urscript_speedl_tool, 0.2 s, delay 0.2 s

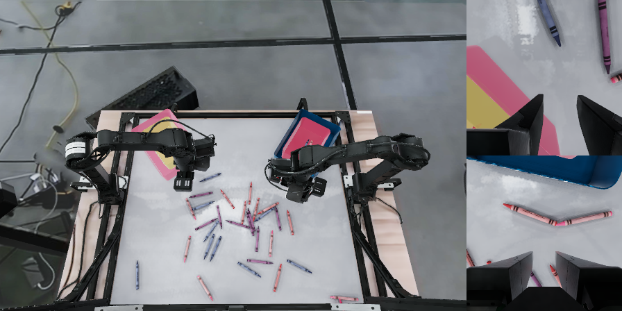R 218 947 313, 1 100 -1, 94 -1 -34, 26. L -164 940 365, 0 100 0, -3 0 -100, 26. Camera 1036, 0 91 42, 100 0 0

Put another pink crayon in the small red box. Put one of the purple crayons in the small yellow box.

speedl(in_tool([-0.260, -0.032, 0.044, -0.01, 0.02, -0.31]), a=5) # right
rq_move(172) # right
speedl(in_tool([0.042, 0.088, 0.126, 0.03, 0.00, -0.11]), a=5) # left
rq_move(172) # left
